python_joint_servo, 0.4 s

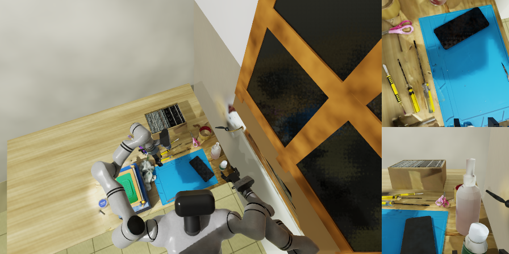R joints -31 79 -124 -118 -147 -1 178, 301 -227 71, 81 36 -47, 40 -91 0, 63. L joints -72 -74 112 71 90 105 -144, 360 145 182, -4 -15 -99, -99 -9 5, 45. Camera -86 3 1334, 48 -3 -88, -8 -100 -1
right.servo_j([-0.533, 1.377, -2.167, -2.055, -2.565, -0.017, 3.100])
right.gripper.move(0.063)
left.servo_j([-1.259, -1.289, 1.949, 1.232, 1.570, 1.829, -2.511])
left.gripper.move(0.045)

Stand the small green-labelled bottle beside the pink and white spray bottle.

finish()
